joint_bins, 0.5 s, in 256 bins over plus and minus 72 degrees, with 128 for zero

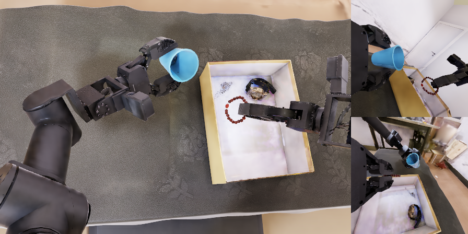R joints 6 -40 9 -118 -111 53 -39, 340 -104 180, 32 60 -73, -1 -77 -64, 5. L joints -29 18 -32 -31 -34 -62 -5, 491 40 135, 52 -85 -13, -64 -29 -71, 63. Camera 151 200 856, 25 -19 -95, -5 -98 18

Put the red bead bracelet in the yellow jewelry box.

125 133 137 160 158 132 171 0 128 128 128 128 128 128 128 159
